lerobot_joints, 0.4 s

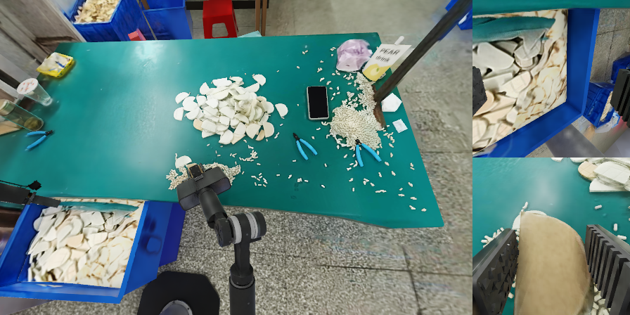R joints -67 76 89 -98 44 71 -23, 687 -241 104, 67 49 -56, 53 -84 -10, 41. L joints -126 -106 90 -94 -28 127 -23, 547 227 106, -8 -57 -82, -6 -82 57, 80. Camera 489 -444 686, 39 11 -91, 8 -99 -8
{"right_j1.pos": -67.3, "right_j2.pos": 75.9, "right_j3.pos": 88.5, "right_j4.pos": -97.9, "right_j5.pos": 43.6, "right_j6.pos": 71.3, "right_j7.pos": -22.9, "right_grip.pos": 51, "left_j1.pos": -126.3, "left_j2.pos": -106.2, "left_j3.pos": 90.1, "left_j4.pos": -94.0, "left_j5.pos": -28.2, "left_j6.pos": 126.7, "left_j7.pos": -23.1, "left_grip.pos": 100}

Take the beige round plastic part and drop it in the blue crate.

{"right_j1.pos": -65.5, "right_j2.pos": 76.0, "right_j3.pos": 84.4, "right_j4.pos": -90.1, "right_j5.pos": 63.8, "right_j6.pos": 71.0, "right_j7.pos": -44.8, "right_grip.pos": 0, "left_j1.pos": -129.7, "left_j2.pos": -108.9, "left_j3.pos": 89.8, "left_j4.pos": -80.3, "left_j5.pos": -39.7, "left_j6.pos": 111.9, "left_j7.pos": -23.7, "left_grip.pos": 100}
